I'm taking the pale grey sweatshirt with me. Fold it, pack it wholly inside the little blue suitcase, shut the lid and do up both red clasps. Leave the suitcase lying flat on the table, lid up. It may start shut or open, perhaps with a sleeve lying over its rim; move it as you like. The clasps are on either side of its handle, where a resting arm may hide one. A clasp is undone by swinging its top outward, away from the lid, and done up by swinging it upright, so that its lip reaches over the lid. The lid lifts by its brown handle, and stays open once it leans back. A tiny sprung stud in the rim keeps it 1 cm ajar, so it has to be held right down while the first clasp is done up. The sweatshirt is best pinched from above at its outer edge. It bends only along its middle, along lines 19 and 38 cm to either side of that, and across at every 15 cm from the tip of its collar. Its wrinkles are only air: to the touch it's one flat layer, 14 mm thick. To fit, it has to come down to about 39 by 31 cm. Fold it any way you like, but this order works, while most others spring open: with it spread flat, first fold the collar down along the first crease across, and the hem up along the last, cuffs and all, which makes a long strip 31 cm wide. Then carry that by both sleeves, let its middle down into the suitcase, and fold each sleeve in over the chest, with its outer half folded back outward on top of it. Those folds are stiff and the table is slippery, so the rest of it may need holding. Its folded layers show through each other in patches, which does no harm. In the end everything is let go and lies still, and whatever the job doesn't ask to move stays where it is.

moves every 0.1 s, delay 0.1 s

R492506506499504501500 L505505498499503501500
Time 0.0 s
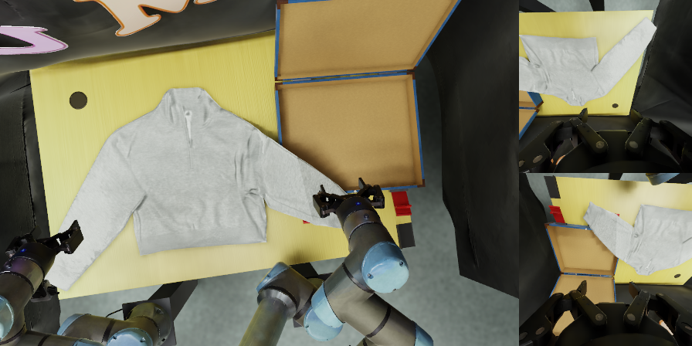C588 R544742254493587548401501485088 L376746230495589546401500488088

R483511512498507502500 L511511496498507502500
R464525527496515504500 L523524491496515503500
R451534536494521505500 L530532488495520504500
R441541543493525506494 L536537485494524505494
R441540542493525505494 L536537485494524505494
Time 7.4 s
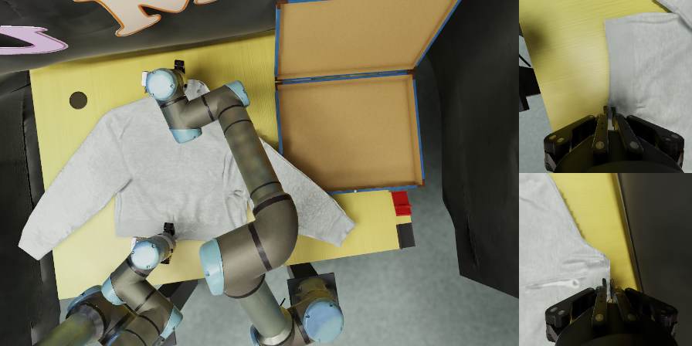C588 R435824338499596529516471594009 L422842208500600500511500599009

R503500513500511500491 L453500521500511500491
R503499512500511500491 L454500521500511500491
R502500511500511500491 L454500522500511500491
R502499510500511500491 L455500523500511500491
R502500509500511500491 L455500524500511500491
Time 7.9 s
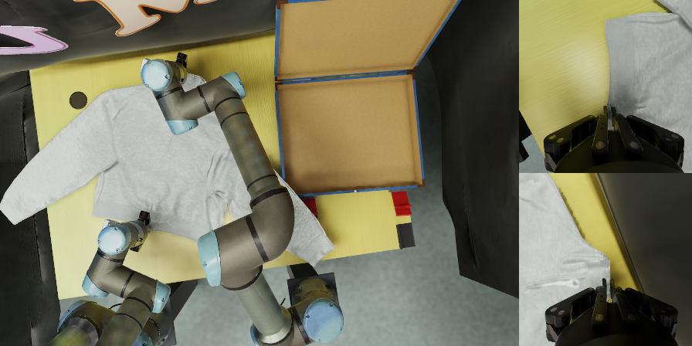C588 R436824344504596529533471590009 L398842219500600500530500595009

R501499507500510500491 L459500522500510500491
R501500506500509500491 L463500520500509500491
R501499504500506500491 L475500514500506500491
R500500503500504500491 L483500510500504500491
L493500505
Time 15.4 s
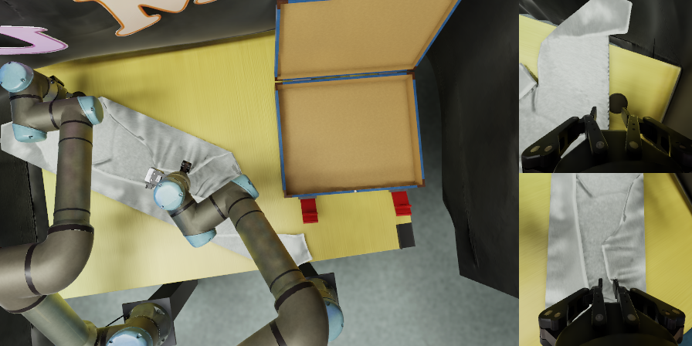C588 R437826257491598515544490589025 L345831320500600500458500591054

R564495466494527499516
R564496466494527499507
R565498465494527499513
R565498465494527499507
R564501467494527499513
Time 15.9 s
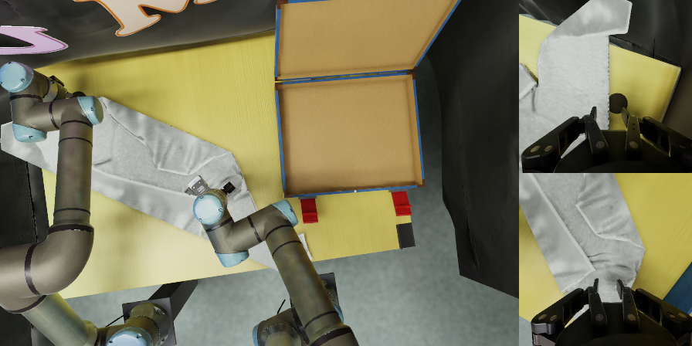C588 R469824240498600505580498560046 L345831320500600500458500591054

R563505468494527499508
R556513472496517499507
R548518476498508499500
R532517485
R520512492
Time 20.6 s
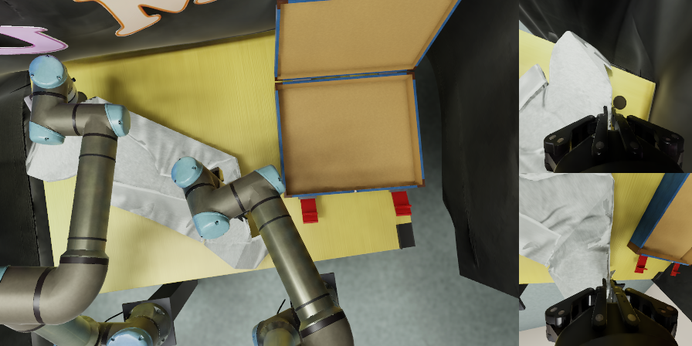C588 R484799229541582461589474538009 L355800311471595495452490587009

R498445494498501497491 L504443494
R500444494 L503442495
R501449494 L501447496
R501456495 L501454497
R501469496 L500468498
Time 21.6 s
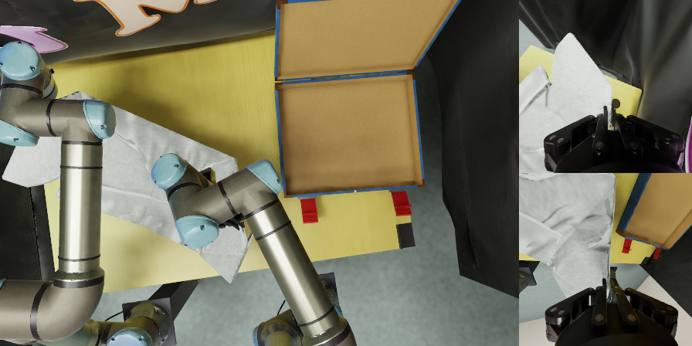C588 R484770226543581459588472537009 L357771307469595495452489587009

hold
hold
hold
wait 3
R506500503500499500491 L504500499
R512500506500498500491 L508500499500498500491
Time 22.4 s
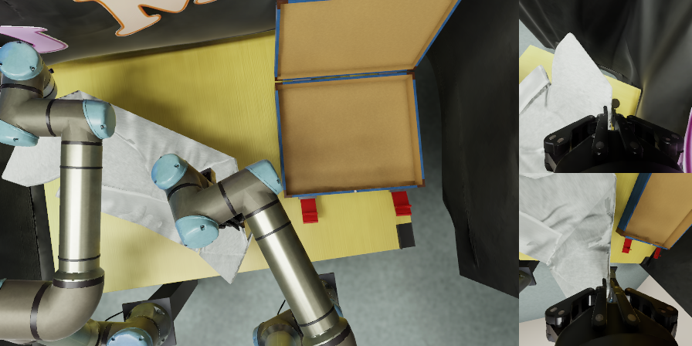C588 R484770226543580459588472538009 L357770308469595496452488587009

R530500514500495499491 L521500497500496499491
R543500519500494499491 L530500496500495499491
R559500525501492498491 L542500495500494498491
R565500528501491498491 L546500494500493499491
R570500531501490497491 L551500493499491498491
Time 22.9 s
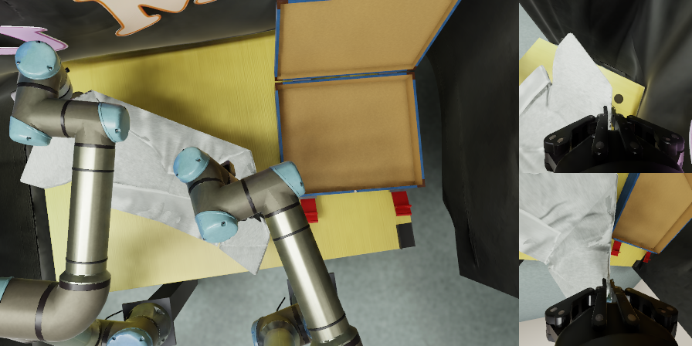C588 R504770234549580464584470546009 L371770306471595493445489583009

R571499532501490497491 L553500493499491497491
R571500532501491497491 L553500492498491496491
R570500531501491498491 L553502492498491497491
R569500532501491498491 L553501492498490497491
R569500532501490498491 L554502492497490496491
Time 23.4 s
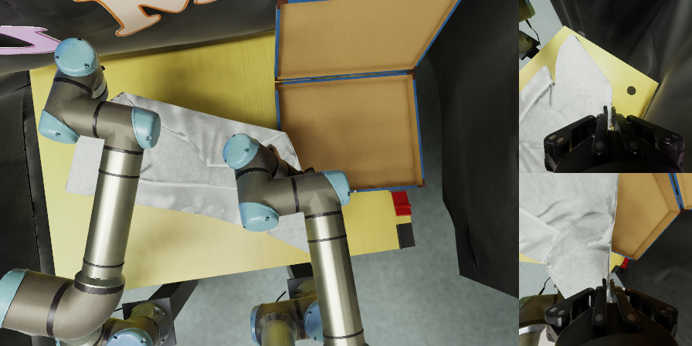C588 R536770248556578473575466557009 L395770303476596488433493574009

R569500532501490497491 L555502492497490495491
R569500531501490497491 L555502492497490495491
R569500531502490497491 L556502491497489495491
R569501532502490498491 L557503491496489494491
R569501532502490498491 L559503490496489493491
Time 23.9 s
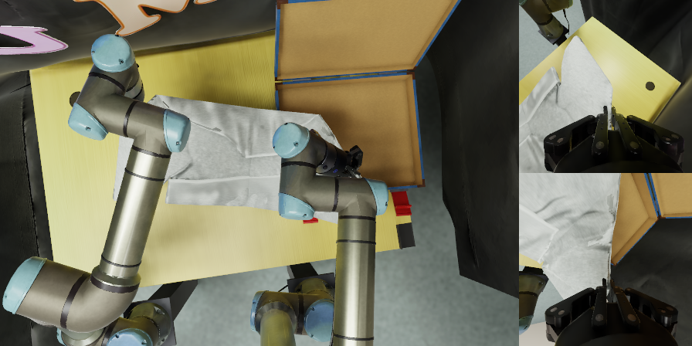C588 R567771262563576485563461567009 L420770299487597480422502562009

R568501532501490497491 L559503491496488493491
R570502531501491497491 L562503491496488492491
R572503532501491497491 L564503492495488491491
R572503529501492498491 L565504494495489491490
R570504527501492498491 L564504497495489491490
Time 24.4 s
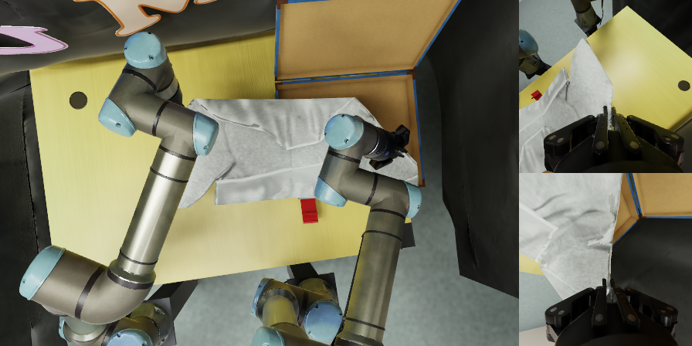C588 R598771277567574496551457575009 L448771295504596473413517547010

R566504520501495498491 L562505502495491491490
R564503516502497498491 L561504506495493490490
R559505512501498498491 L558506510496495490490
R557506513501498498491 L555508511496495490490
R545515516 L543517516497495492490
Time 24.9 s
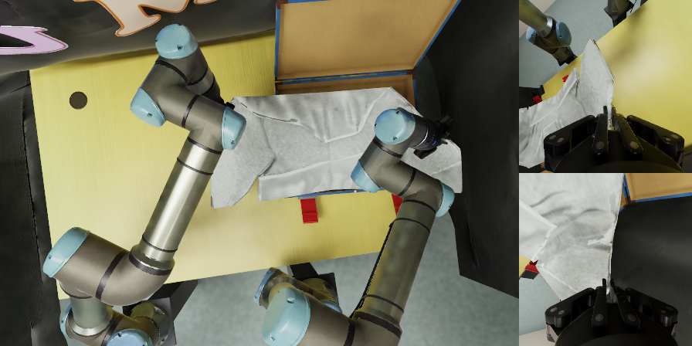C588 R626773284570572502545455577009 L475773298521592468412533536010

R535522520 L533523519498495493490
R525530522 L523531522499496495490
R523531523 L521532522499496494490
R517533518 L515536518498497494490
R513534514 L510536514497496494490
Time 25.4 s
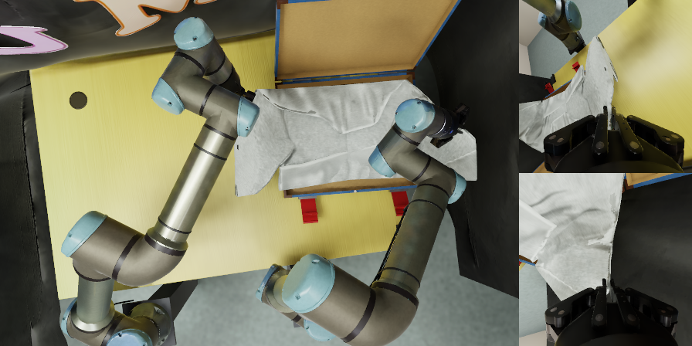C588 R639785293570572502545454577009 L488784307533589468414542529010

R505532507500501498491 L508535508496496496490
R499530504499502496491 L508531506495495497490
R490523501498504492491 L511524502494495499490
R485519500497505490491 L512520501494495501490
R486513500497504491491 L511514501495496502490
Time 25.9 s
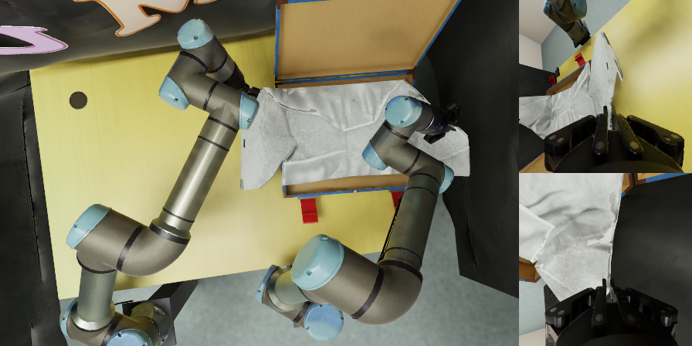C588 R637797295576566498544452576009 L492796309539585465414547520009

R490510499498503493491 L509510500497497501491
R496505500499501497491 L505506500
R498503500 L503504499
hold
hold
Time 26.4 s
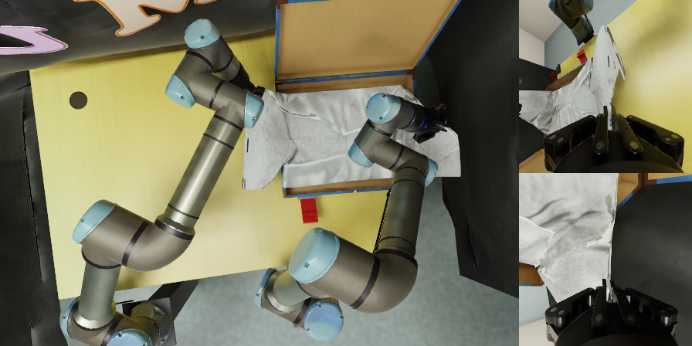C588 R634799295579561495543451576009 L494799310539585464413547517009

hold
hold
hold
hold
hold
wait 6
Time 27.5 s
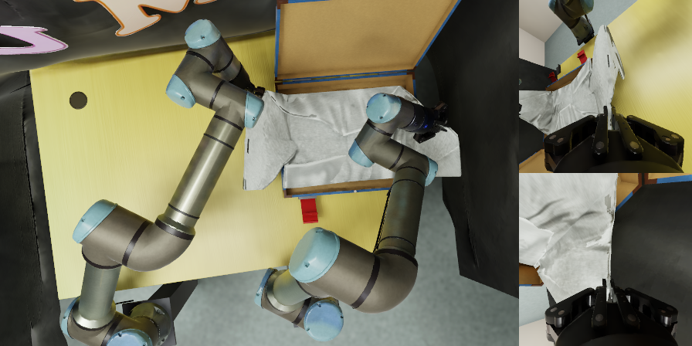C588 R634799295579561495543451576009 L494799309539585464413547517009

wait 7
R494504499502500500491
R487507498504499500491
R470506497506502496491
R459499497506505493491
R450496497506512491491
R450497497505515492491
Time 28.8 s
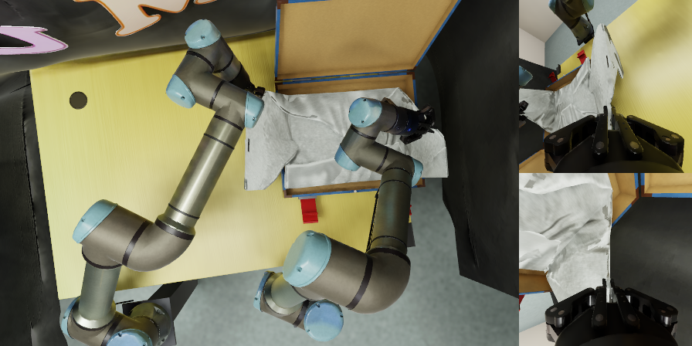C588 R622800294583556494543442569009 L494799309539585464413547517009

R449503497507522495491
R449508497510525497491
R452515497515529501491
R454518497517529503491
R461523497521528506491
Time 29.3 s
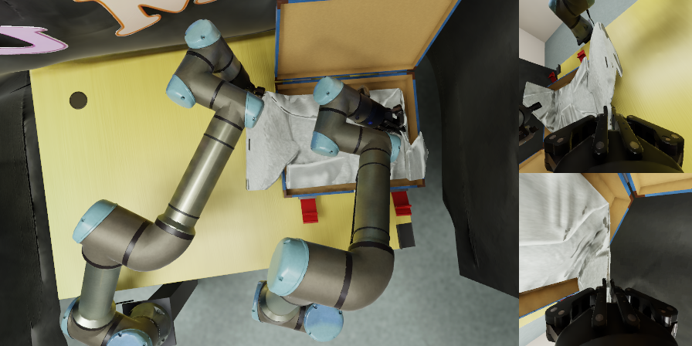C588 R600804293577556472563432536009 L494799309539585464413547517009

R465524498523525507491
R470528498526523508491
R472529498527523508491
R476530497528522508491
R478530496527521508491
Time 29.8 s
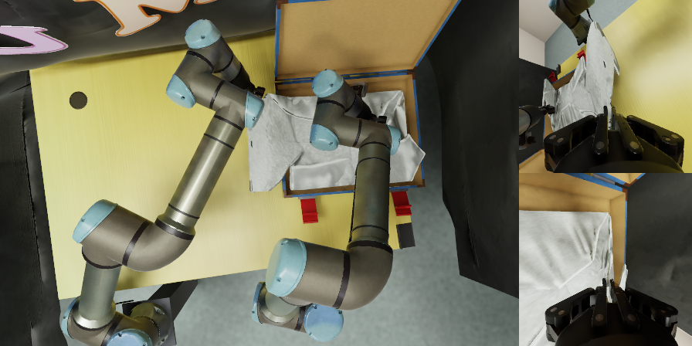C588 R586817292558576472575436483009 L494799309539585464413547517009

R483529496526516508491
R486527497525513508491
R491520498519508506492
R493513498513506504492
R497504499505503502514
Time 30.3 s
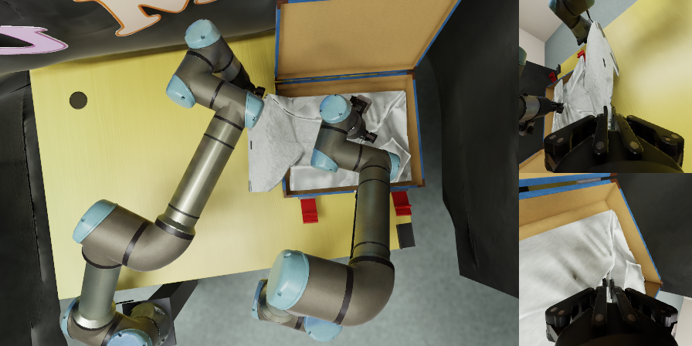C588 R580828291546588491574456450009 L494799309539585464413547517009

R498500499502501501513
R500497500500500500513
R499497499
R502490498500493499500
R505484497500486498500
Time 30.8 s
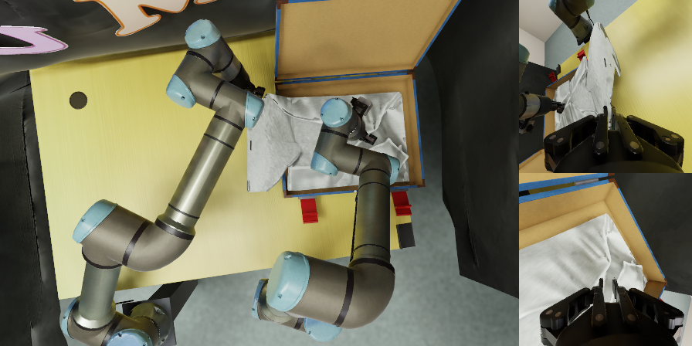C588 R580827291546589492575457449022 L494799309539585464413547517009

R512469497500471495500
R516460497500462493500
R516452502500454492500 L507501500498494501491
R513454508499454492500 L515502501496489502491
R511455515499453492500 L530504502494479503491
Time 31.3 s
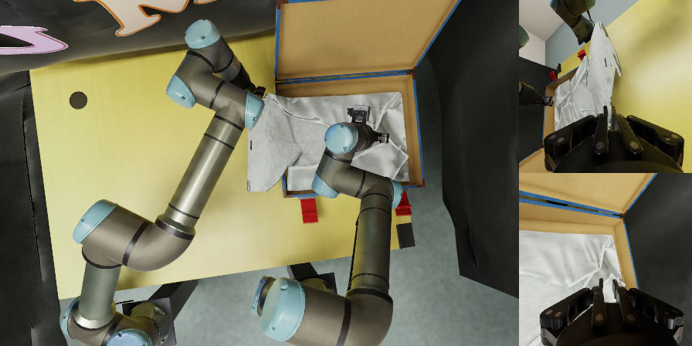C588 R586810292550584521586449497022 L496800310540584464412546510009

R510456517500454492500 L539505503492473503491
R509456517500454492500 L547503502493471505490
R509456517500454492500 L549494503495473507490
R503450522500455492500 L551492502498476509490
R498445527500457492500 L548493503499477509490
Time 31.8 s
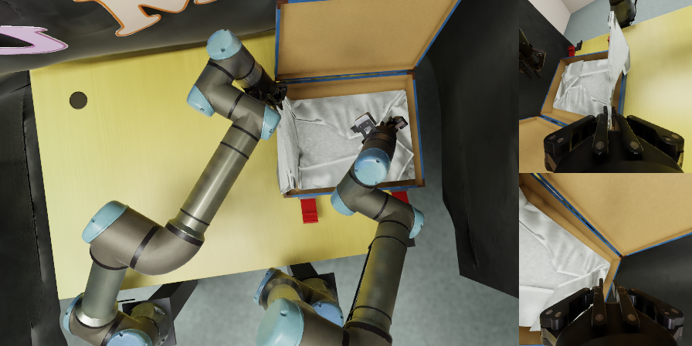C588 R591790300533578552559439553022 L516800311545586474412537469009

R484433537500462493509 L547502503501479509491
R476427543500466494509 L547505503501480508491
R468419550500467495516 L547512503502481508491
R466419552500466494508 L545515502503481507490
R468424556499470495513 L543525501505483509491
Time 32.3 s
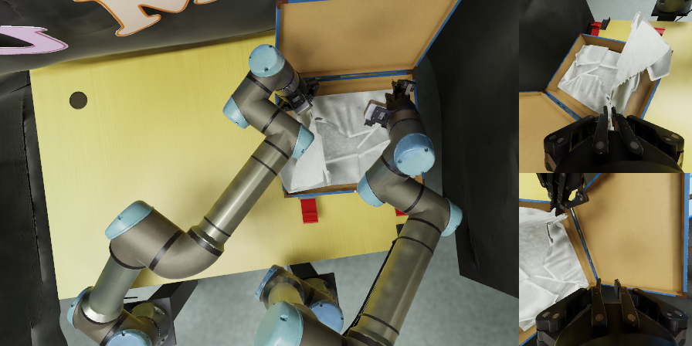C588 R581757320507576564515436575038 L537802313539591490422528443009

R470429559499474495506 L540532501507484510491
R476438569500485498506 L536540501509487513491
R479446576500493499500 L532541501511488513491
R483456575 L526535501511490512491
R485461568 L522531501510492510491
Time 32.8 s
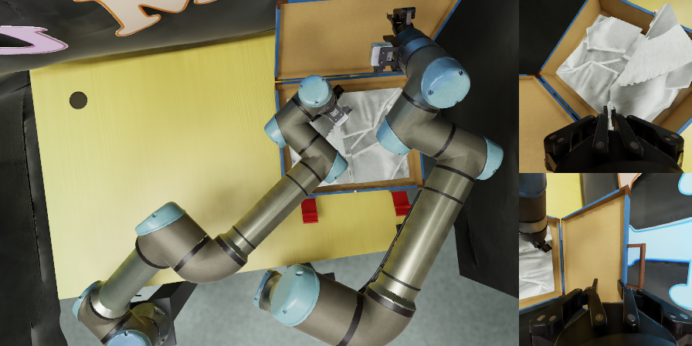C588 R571728351496577564495436576044 L552818313523597511431524431009

R490474548 L515523500508495508491
R493483532 L510516500506497505491
R496494513 L505507500503498502491
R497498505 L502504499
R499502500
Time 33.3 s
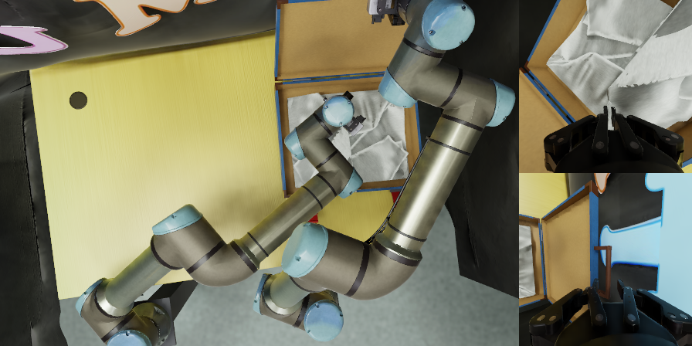C588 R568721365496577564495436576044 L556825313514597520433524429009

hold
hold
hold
hold
L501498500500500500516
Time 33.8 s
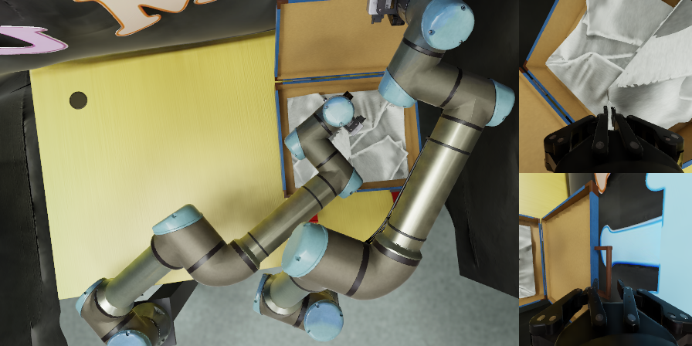C588 R568721365496577564495436577044 L556825313514597520433524429009

L501498500500500500516
L500497500500500500516
L500499500500500500507
L499488499
L498475498
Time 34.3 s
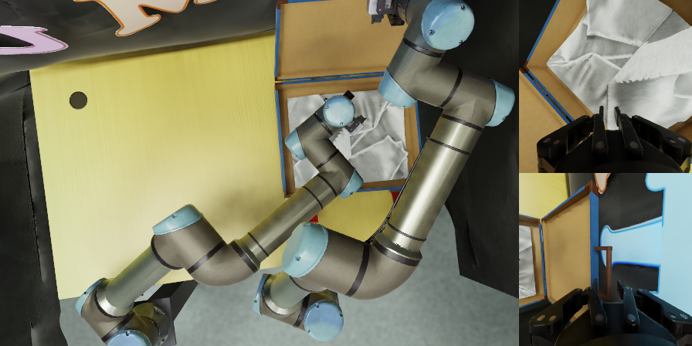C588 R568721365496577564495436577044 L556824313514597520433524429025

L490457494501505500500
L482447491502509500500
L466454486505526502496
L455469486507539503500
L447481484509550504492
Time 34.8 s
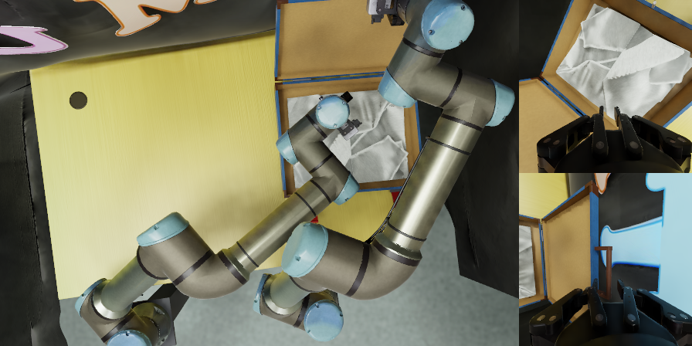C588 R568721365495577564495436577044 L546807308517596520416525452021

L446483485509549503500
R499505504 L445485484509548504493
R499509509 L446486485509547503500
R498517518 L446486484509548504494
R499522523 L445486484509548503500
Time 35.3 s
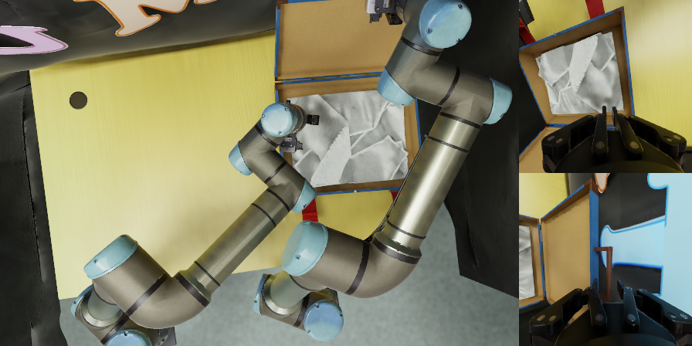C588 R567724368495577564495436577044 L522800301527595516406522527014

R499519520 L444485484510549504493
R500513513 L444486484509549503500
R500504506500499500460 L444486484509549504493
R500501503500499500460 L444486483509549504500
R500499501500499500460 L449488484509544503494
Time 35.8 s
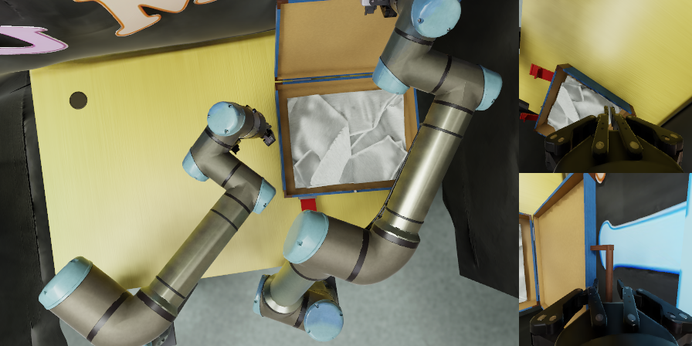C588 R567729373495577564494436577027 L497794293530595507452508587004

R501500500500500500473 L454489486508540503500
R502500500500500500485 L467492491505528502500
R501500500500500500485 L478494494503519502500
R501500500500500500485 L490497498501508500500
L495498499501503500500
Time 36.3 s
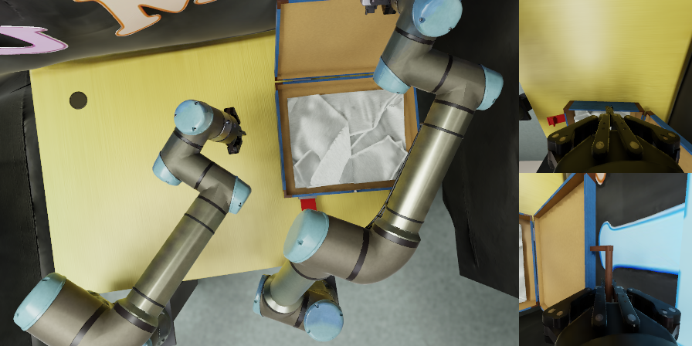C588 R567729373494577564494436577015 L483791289529596502493500600001

hold
hold
hold
hold
R501499494
R502497488
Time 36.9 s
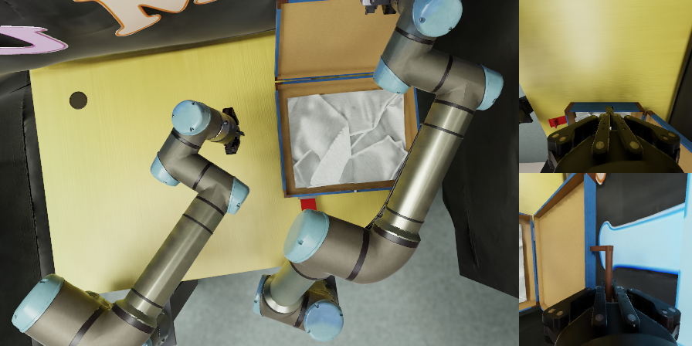C588 R567729373494577564494436577015 L483791289530595502493500600001

R503494470498501499490
R504492457
R505492440496501499490
R505494433496500500490
R505497427495500500490
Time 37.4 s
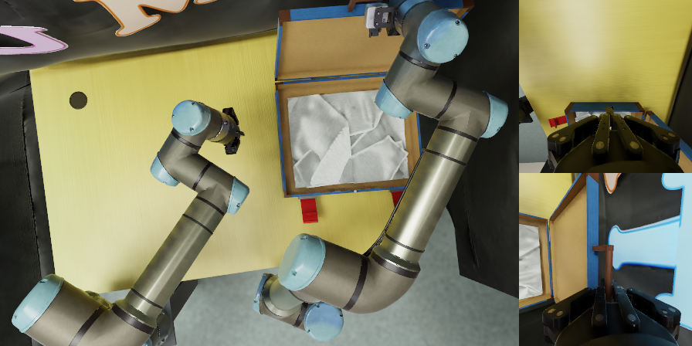C588 R569726354496579561494439579015 L483791289530595502493500600001

R505501426496500500490
R505505427496500500490
R504509428496500500490
R504513430496500500490
R504517431496500500490
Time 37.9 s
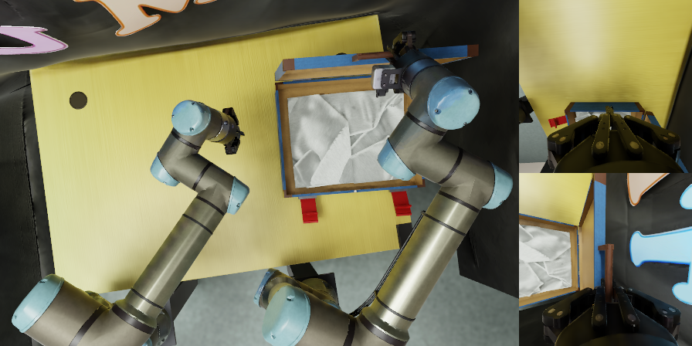C588 R571729321496583556494444583015 L483791289530595502493500600001

R504520433496499500490
R503524433496500500490
R503528435496500500490
R503532437496500500490
R503536440496499500490
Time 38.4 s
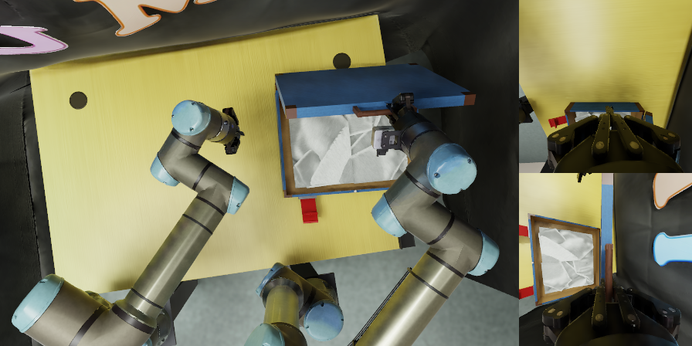C588 R574740291496586550494450586015 L483791289530595502493500600001

R503540440496500500490
R502548448496500500490
R502553456496500500490
R500561471496500499490
R500567479495500500490
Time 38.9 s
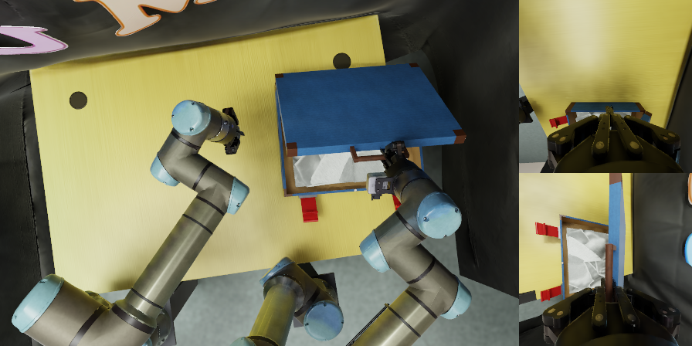C588 R575762269497590544494456589015 L483791289530595502493500600001

R500500500500500500490
R500500500
R503464508503500499486
R500499501500500500486
R499495502500500499486
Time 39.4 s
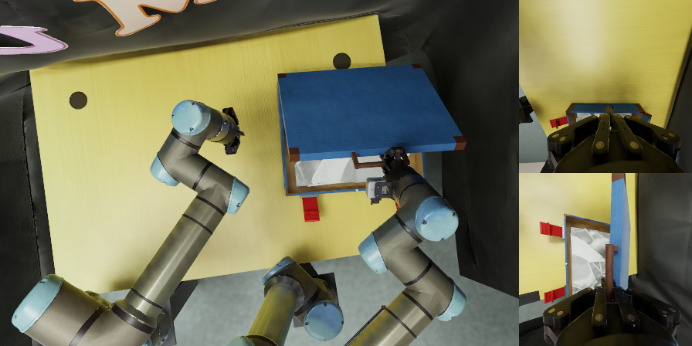C588 R576762269497590544493456589014 L483791289530595502493500600001

R498496502
R498498501
R498498501
R498498500
R498499500
R499505495
R499511490499500500490
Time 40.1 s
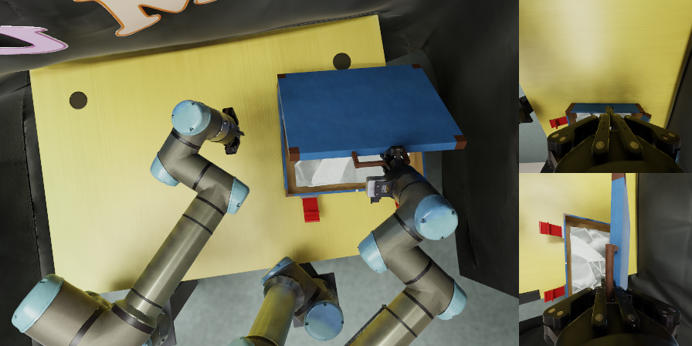C588 R576762269498590544493456590014 L483791289530595502493500600001

R500527477498500500490
R501538469496500500490
R502549463496500500490
R502551465495500500490
R502555467495500500490 L510502499
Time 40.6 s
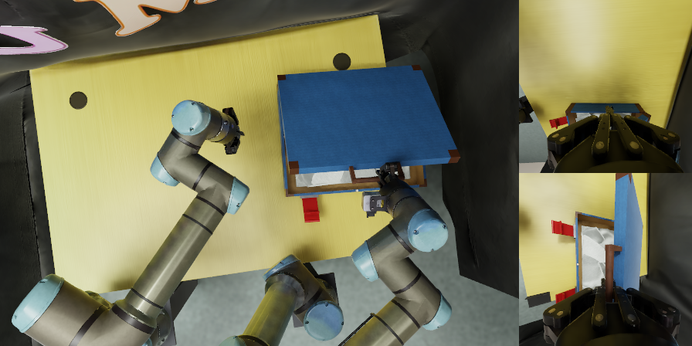C588 R577778256498592539494461592014 L483791289530595502493500600001

R501557469495500500490 L519505498
R501558473495500500490 L541510496
R501559476495500499490 L554516495
R501560480495500499490 L565518494
R501562482495500500490 L565520494
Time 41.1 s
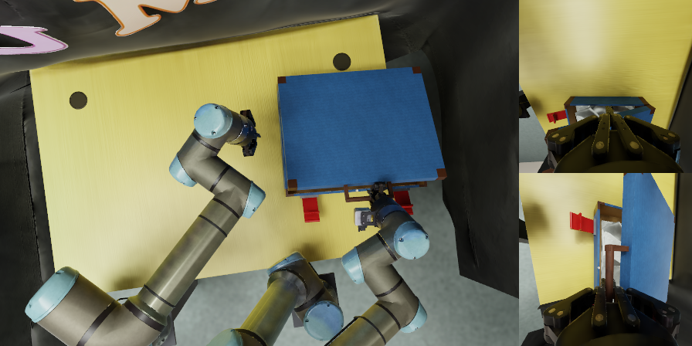C588 R578804244499595531493469595014 L500795287530595503492500600001

R500555487496500500490 L562525495
R500548491496500500490 L559530497
R499534495 L550534500
R499526497 L545534501
R499514498 L530527501
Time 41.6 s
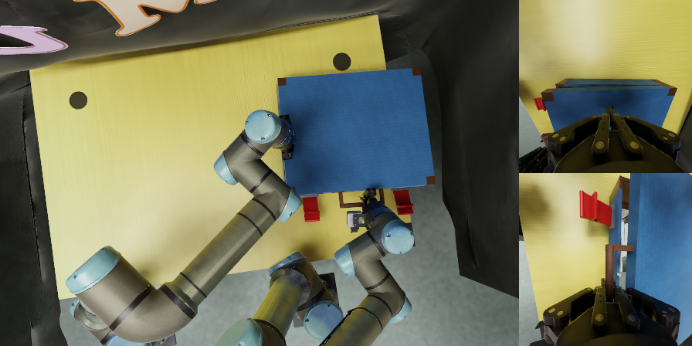C588 R578824240499596527493473596014 L525806286530595503492500600001

R499510499499500501490 L521519501
R499505500 L509510500
R499503500 L505506500
L501503499
L501503499
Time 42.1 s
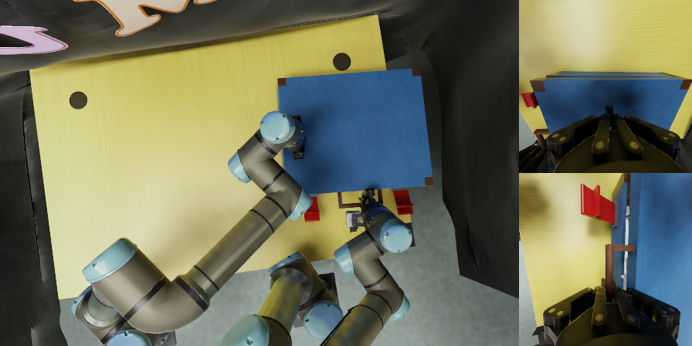C588 R578827240498597525493475596014 L530811287530595503492500600001

L501503499
L501503499
L500502499
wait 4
R499500504
R498500508
R498500512
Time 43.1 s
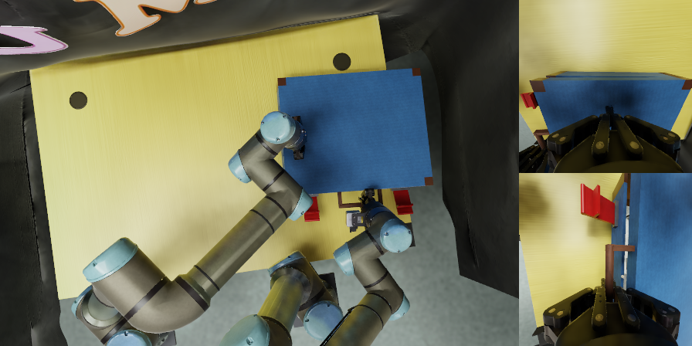C588 R578827241498597525494475597014 L530811287530595502493500600001

R499499512
R500499512
R500499512
R499500512
R499500512
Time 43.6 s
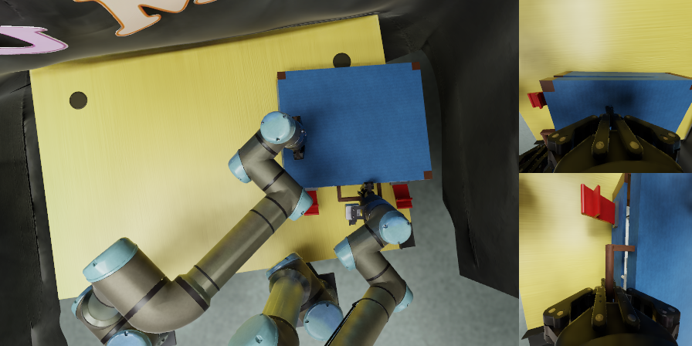C588 R578827246498597525494475597014 L530811287530595502493500600001

R499500512
R500499512
R500499512
R500499512
R499500512
